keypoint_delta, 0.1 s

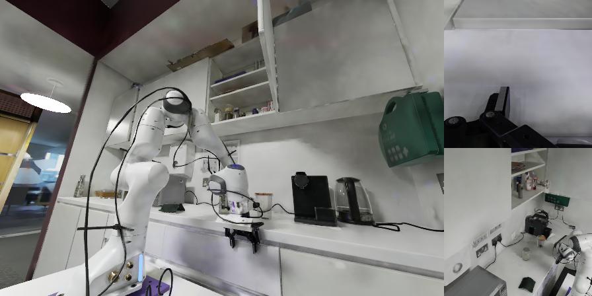R 97 229 707, 15 95 29, -88 -1 48, 87. Camera 545, -1 -26 96, 100 -4 0

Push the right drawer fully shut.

R497492491508498500500500505
